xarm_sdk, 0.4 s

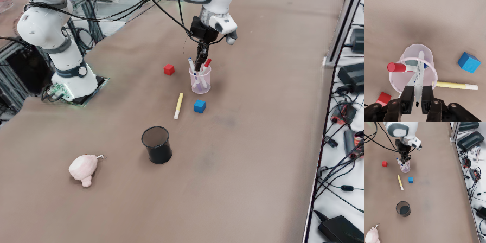R 504 172 126, -30 -11 -95, 39 -92 -2, 12. Camera 883 -596 744, -37 57 -74, 90 43 -12
arm.set_servo_cartesian([504.3, 171.7, 126.4, -179.0, 18.3, 23.3])
arm.set_gripper_position(154)

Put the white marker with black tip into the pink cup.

arm.set_servo_cartesian([505.7, 170.9, 123.4, -179.8, 18.3, 22.8])
arm.set_gripper_position(5)
